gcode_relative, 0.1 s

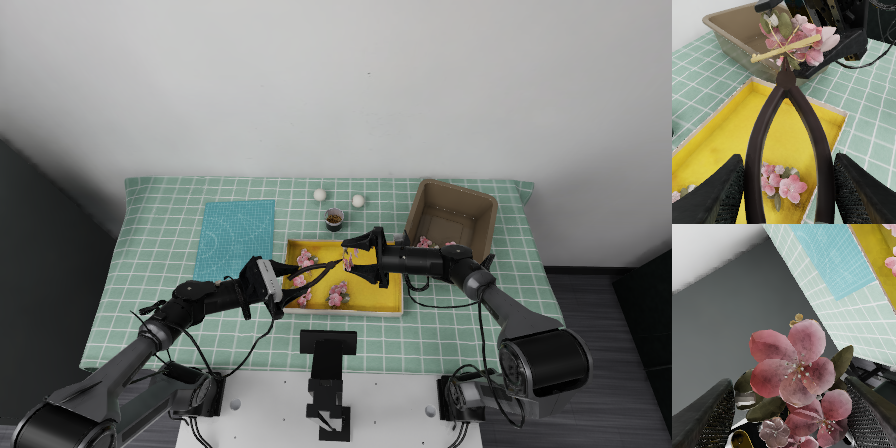R 252 -42 223, 19 94 -29, -52 -16 -84, 60. L 201 71 208, 38 -83 -41, -90 -44 6, 49. Camera -91 -25 926, 52 2 -86, 2 -100 -1

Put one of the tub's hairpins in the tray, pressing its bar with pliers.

T1 G91 G1 X0.0 Y0.0 Z0.0 A0.0 B0.0 C0.0 S46.4
T2 G91 G1 X-0.8 Y3.5 Z-1.7 A0.0 B0.0 C0.0 S30.3
